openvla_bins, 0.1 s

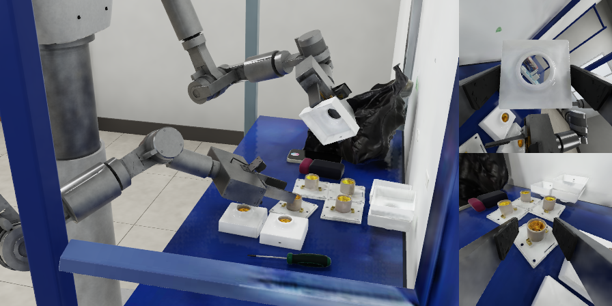R 123 85 1154, 87 28 40, 27 39 -88, 48. L 198 -67 1033, -11 47 -88, -63 -71 -30, 86. Camera 604, 0 -91 -41

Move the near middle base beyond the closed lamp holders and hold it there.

131 131 130 128 128 128 130 128 128 128 128 128 128 190
